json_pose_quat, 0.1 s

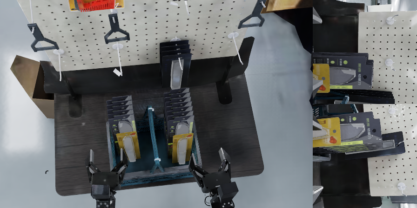R 407 -127 225, 99 12 -7, 11 -99 -9, 86. L 440 177 246, 100 -8 -3, -7 -100 5, 86. Camera 137 57 1412, 35 -4 -94, -10 -99 0
{"right": {"position": [0.407, -0.127, 0.225], "rotation": [0.071, -0.731, -0.011, -0.679], "gripper": 0.086}, "left": {"position": [0.440, 0.177, 0.246], "rotation": [0.043, 0.717, -0.010, 0.695], "gripper": 0.086}}

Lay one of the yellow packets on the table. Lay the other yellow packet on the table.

{"right": {"position": [0.409, -0.102, 0.225], "rotation": [0.053, -0.728, -0.012, -0.683], "gripper": 0.084}, "left": {"position": [0.439, 0.150, 0.237], "rotation": [0.029, 0.721, -0.007, 0.692], "gripper": 0.084}}
